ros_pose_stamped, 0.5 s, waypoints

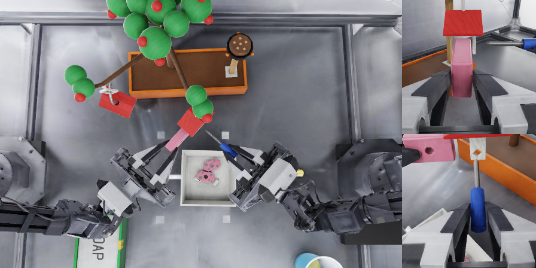R 56 -80 173, 61 70 -36, 75 -66 -1, 13. L 62 48 171, 75 -66 1, -66 -75 3, 18. Camera -6 -5 883, 14 -2 -99, 0 -100 2
right_pose: {position: {x: 0.0558, y: -0.0798, z: 0.1731}, orientation: {x: -0.754, y: -0.337, z: -0.513, w: 0.235}}
right_gripper: {position: 0.0127}
left_pose: {position: {x: 0.0621, y: 0.0483, z: 0.1705}, orientation: {x: 0.662, y: -0.240, z: 0.661, w: 0.259}}
left_gripper: {position: 0.0177}

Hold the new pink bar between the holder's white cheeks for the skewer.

right_pose: {position: {x: 0.0577, y: -0.0781, z: 0.1711}, orientation: {x: -0.752, y: -0.339, z: -0.514, w: 0.236}}
right_gripper: {position: 0.0006}
left_pose: {position: {x: 0.0736, y: 0.0378, z: 0.1703}, orientation: {x: 0.665, y: -0.238, z: 0.658, w: 0.262}}
left_gripper: {position: 0.0050}
